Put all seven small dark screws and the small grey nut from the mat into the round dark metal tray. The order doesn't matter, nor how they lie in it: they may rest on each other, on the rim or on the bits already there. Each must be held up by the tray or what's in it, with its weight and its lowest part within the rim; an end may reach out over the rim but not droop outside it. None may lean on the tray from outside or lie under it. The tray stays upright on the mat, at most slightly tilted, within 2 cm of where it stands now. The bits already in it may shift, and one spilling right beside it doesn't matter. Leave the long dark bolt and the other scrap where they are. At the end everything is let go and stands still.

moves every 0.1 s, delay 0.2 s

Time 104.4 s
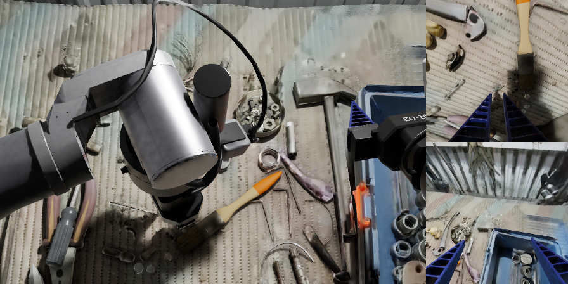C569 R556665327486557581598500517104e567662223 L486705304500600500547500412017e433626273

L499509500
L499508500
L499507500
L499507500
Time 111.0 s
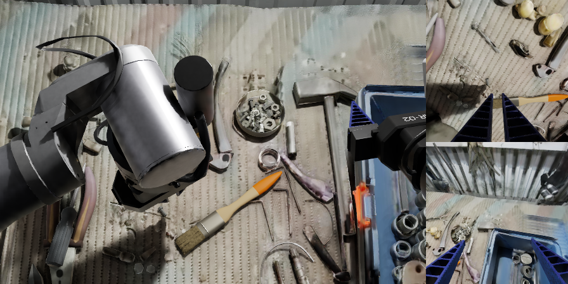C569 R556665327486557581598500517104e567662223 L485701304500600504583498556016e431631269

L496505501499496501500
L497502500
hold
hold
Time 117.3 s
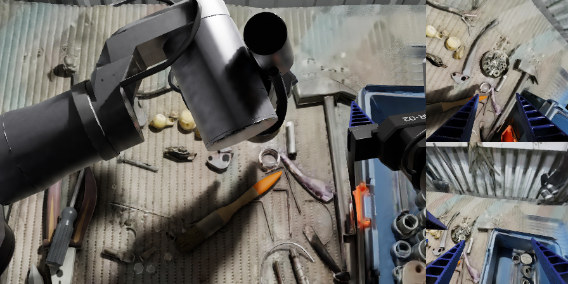C569 R556665327486557581598500517104e567662223 L516684330518593533578466553059e445620278

hold
hold
hold
hold
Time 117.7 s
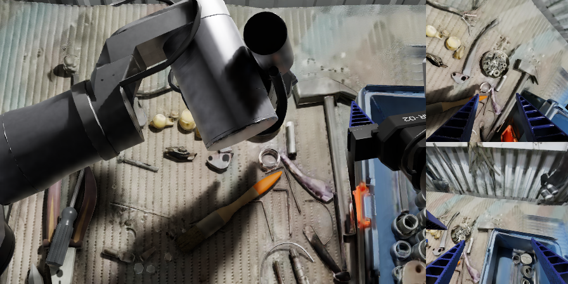C569 R556665327486557581598500517104e567662223 L516684330518593533578466553059e445620278

hold
hold
hold
hold
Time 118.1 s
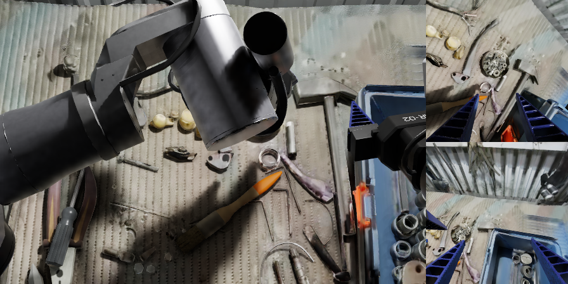C569 R556665327486557581598500517104e567662223 L516684330518593533578466553059e445620278

done
